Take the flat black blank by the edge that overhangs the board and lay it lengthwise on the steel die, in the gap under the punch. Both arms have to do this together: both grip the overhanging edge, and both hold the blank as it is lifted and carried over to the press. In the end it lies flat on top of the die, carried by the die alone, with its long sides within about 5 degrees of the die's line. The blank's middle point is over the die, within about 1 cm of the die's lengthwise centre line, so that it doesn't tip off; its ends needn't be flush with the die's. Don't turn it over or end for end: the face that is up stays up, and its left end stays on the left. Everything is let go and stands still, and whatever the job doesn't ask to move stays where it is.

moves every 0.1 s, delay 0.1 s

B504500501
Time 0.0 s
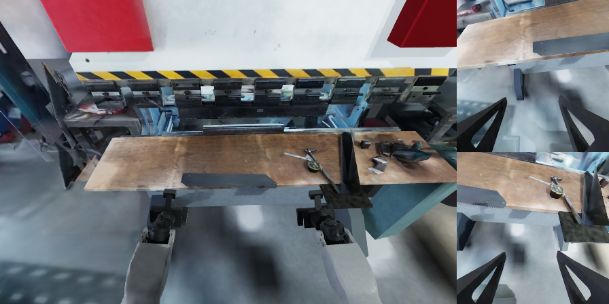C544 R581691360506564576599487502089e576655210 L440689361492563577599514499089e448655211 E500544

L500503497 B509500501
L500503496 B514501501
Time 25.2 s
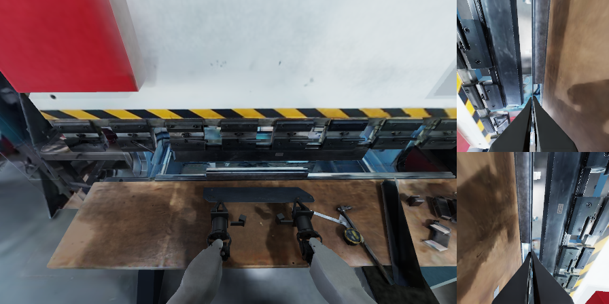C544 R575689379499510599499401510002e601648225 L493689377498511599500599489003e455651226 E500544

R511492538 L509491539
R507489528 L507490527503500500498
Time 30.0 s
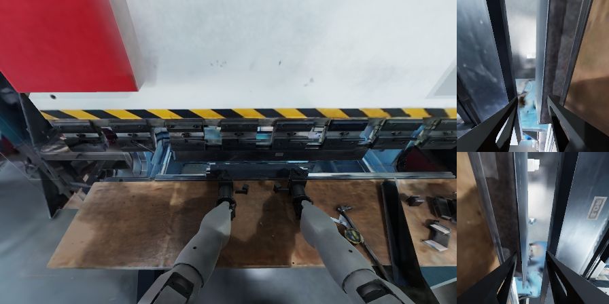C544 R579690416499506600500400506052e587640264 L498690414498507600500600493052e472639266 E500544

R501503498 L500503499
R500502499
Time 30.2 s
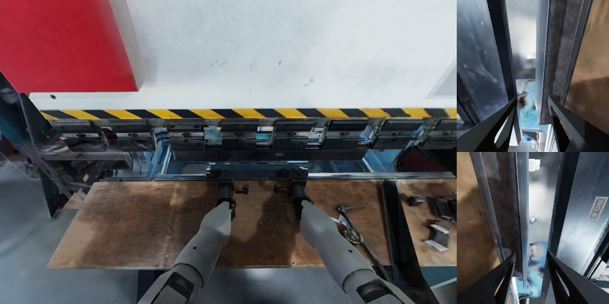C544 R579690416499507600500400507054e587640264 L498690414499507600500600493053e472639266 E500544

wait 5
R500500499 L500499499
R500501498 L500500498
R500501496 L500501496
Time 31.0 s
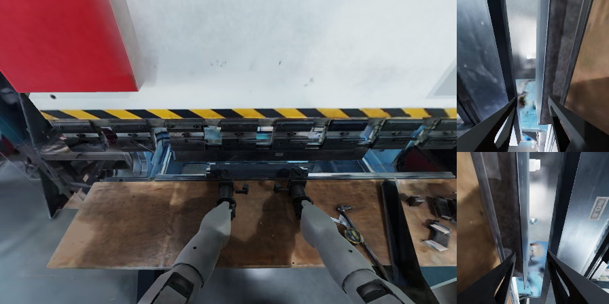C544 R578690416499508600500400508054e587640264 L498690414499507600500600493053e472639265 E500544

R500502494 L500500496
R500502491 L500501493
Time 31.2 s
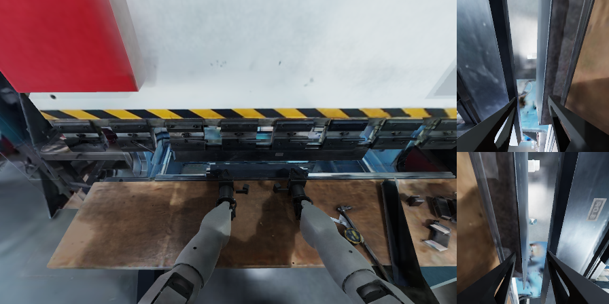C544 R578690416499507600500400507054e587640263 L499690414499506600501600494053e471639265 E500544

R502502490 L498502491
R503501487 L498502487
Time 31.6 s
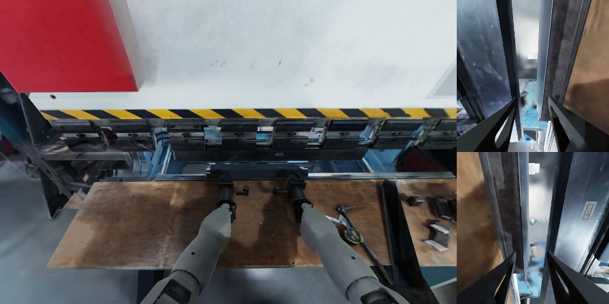C544 R577690412498507600500400507054e588642259 L498689410499506600502600494053e470641261 E500544

R504498474 L498498474
R504493469 L499493468e476513468
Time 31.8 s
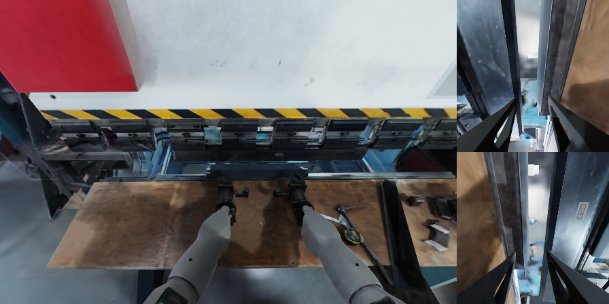C544 R577689408498507600500400507054e590643254 L498688407498506600502600494053e467643257 E500544

R504491465 L498491465e473512466
R504484464 L496485466
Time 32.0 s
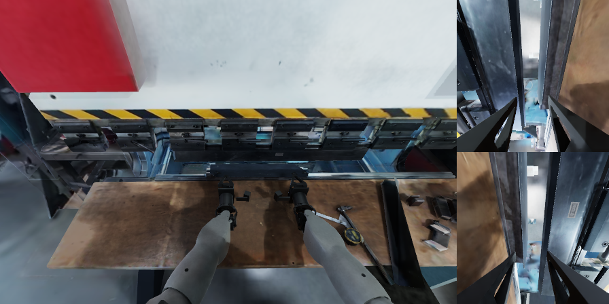C544 R577687403498507600500400507054e593645248 L499686401499506600501600494053e463646251 E500544

R505482465 L496482467
R505481470 L497481471
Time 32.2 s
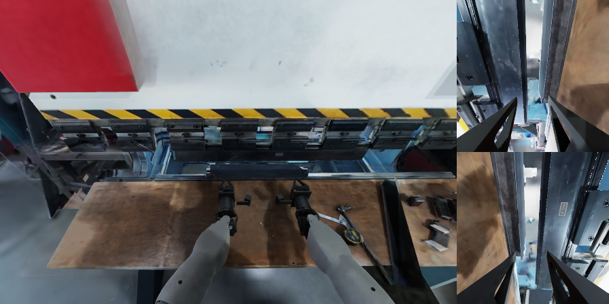C544 R577684396498508600500400508054e597647240 L499683394499507600502600493053e459648244 E500544

R505482474 L498481474
R504487481 L499488481
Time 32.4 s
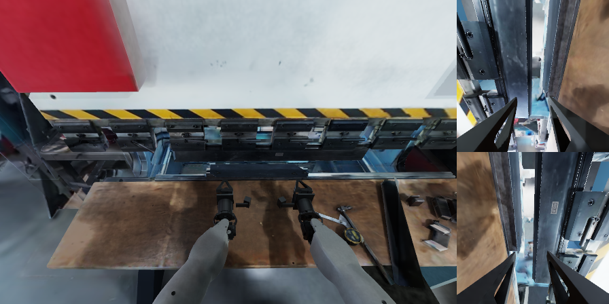C544 R577680391498507600500400507054e600647234 L498679389498507600502600494053e455649239 E500544

R503491487 L499491487
R502496494 L499497494
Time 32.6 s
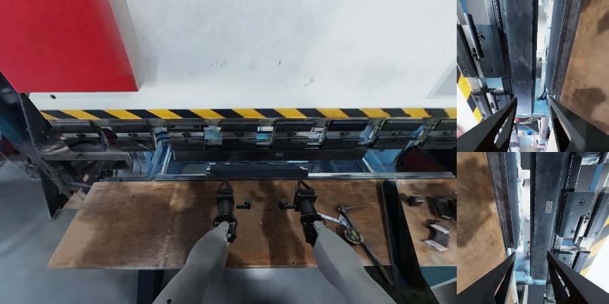C544 R577677388497507600500400507054e603647231 L498676386499506600502600494053e453649236 E500544

R503500497 L499500497
R503500499
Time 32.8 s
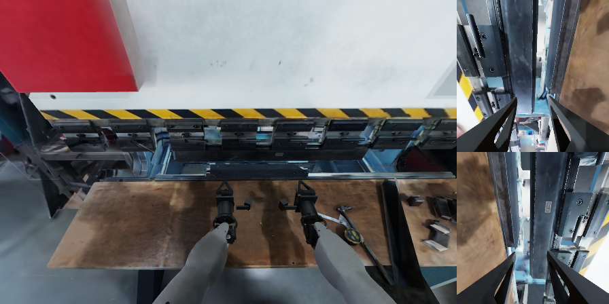C544 R577676387497507600500400507054e603647230 L498676385499506600502600494053e452650235 E500544

R503500499
R503500500
R503500499
R503500499
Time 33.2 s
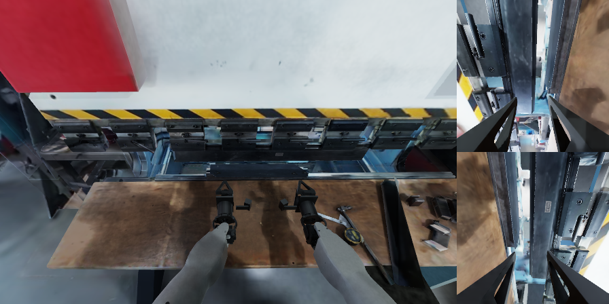C544 R577676387498507600499400507054e603647230 L498676385498506600501600494053e452650235 E500544

R502500500
hold
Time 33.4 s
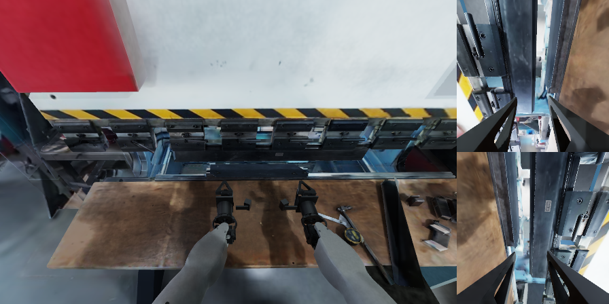C544 R578676387498507600499400507054e603647229 L498676385498506600501600494053e452649235 E500544

hold
hold
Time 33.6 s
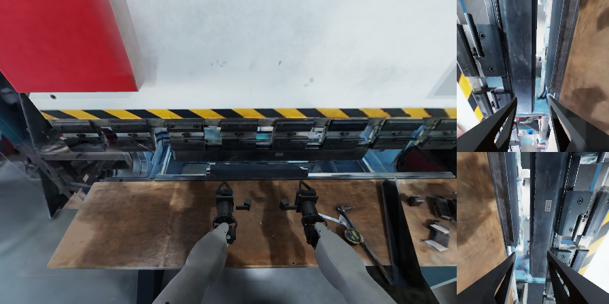C544 R578676387498507600499400507054e603647229 L498676385498507600501600493053e452649235 E500544

hold
hold
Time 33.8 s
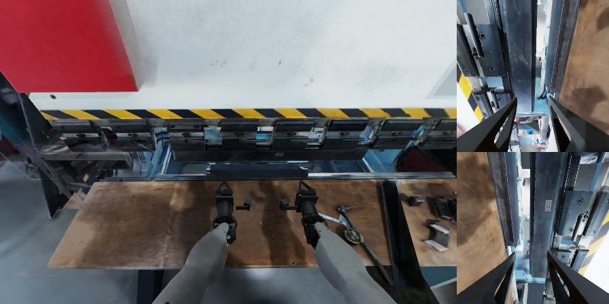C544 R578676387498507600499400507054e603647229 L498676385498507600501600493053e452649235 E500544

hold
hold
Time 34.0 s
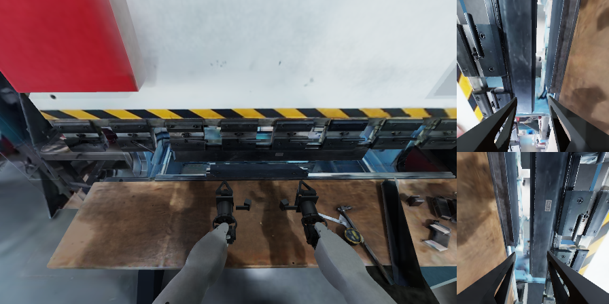C544 R578676387498507600499400507054e603647229 L498676385498507600501600493053e452649235 E500544

hold
hold
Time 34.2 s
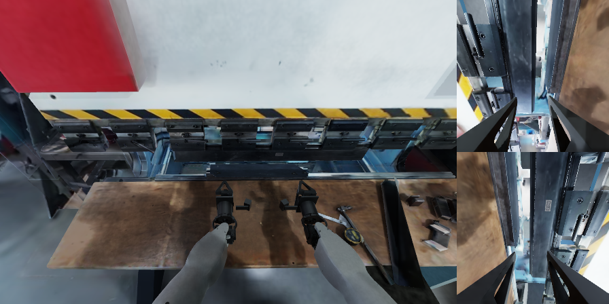C544 R578676387498507600499400507054e603647229 L498676385498507600501600493053e452649235 E500544

hold
hold
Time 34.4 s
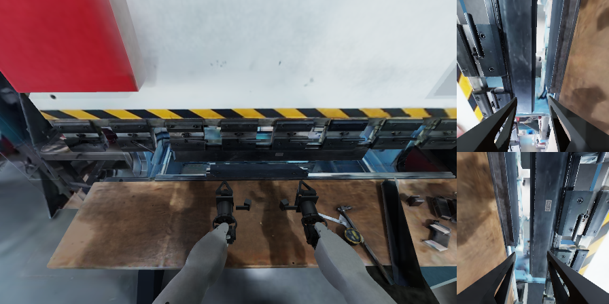C544 R578676387498507600499400507054e603647229 L498676385498507600501600493053e452649235 E500544

hold
hold
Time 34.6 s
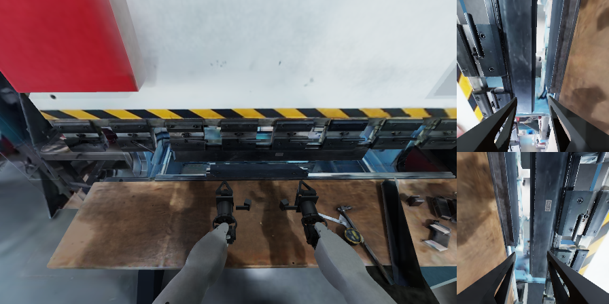C544 R578676387498507600499400507054e603647229 L498676385498507600501600493053e452649235 E500544

done
